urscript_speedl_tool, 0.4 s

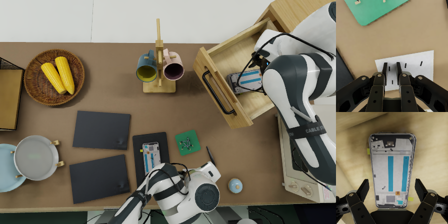R 337 630 226, 0 100 -1, -22 0 98, 88. L 125 858 -144, 1 100 1, 99 -1 -16, 19. Camera 873, 3 99 16, 100 -3 0

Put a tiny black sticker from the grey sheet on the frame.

speedl(in_tool([0.000, 0.000, 0.020, 0.00, 0.00, 0.02]), a=5) # right
rq_move(1) # right
speedl(in_tool([-0.001, -0.001, -0.012, 0.00, 0.00, 0.00]), a=5) # left
rq_move(255) # left
